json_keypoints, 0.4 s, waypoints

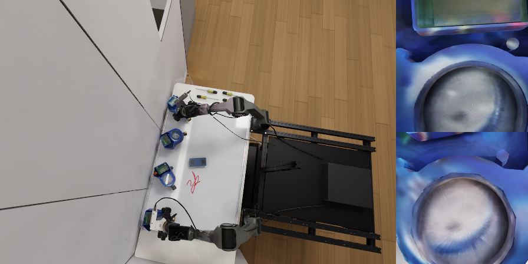R 518 -295 114, 32 -30 -90, -64 -76 2, 100. L 512 379 107, 42 1 -91, 5 -100 1, 100. Camera 342 119 1288, 4 -24 -97, -99 -16 0
{"right": {"points": [479.0, -258.3, 221.4, 556.8, -248.6, 112.4, 479.2, -340.6, 115.3]}, "left": {"points": [461.7, 377.3, 215.8, 515.3, 318.5, 107.7, 509.6, 438.7, 106.6]}}

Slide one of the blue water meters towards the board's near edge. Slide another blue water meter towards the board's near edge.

{"right": {"points": [492.6, -272.6, 191.4, 572.9, -262.4, 84.3, 495.2, -354.3, 84.8]}, "left": {"points": [474.4, 378.2, 194.2, 530.4, 319.8, 87.1, 524.7, 440.1, 86.2]}}
